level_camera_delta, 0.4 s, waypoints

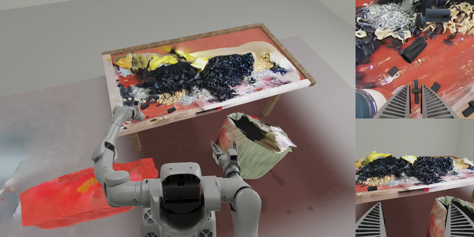R 273 1085 555, -3 36 93, 100 0 4, 119. L -258 1301 883, 10 85 51, 98 0 -19, 21. Camera 1320, 1 83 55, 100 -1 0

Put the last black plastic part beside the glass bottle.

R500500500500500500499 L504501502500500500499
